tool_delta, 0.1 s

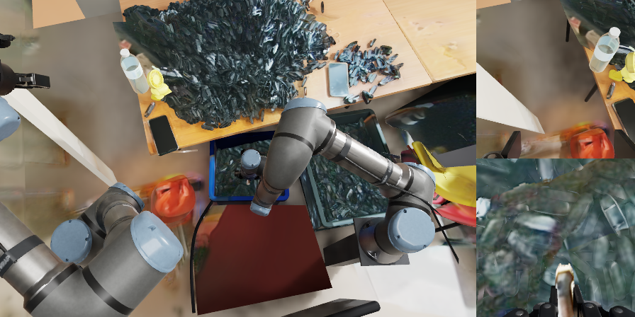R 51 1449 495, 1 100 8, 100 0 -8, 17. L -540 701 497, -3 88 48, 100 1 4, 88. Camera 1722, 0 92 38, 100 0 0

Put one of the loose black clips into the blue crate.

R499500511500500500483
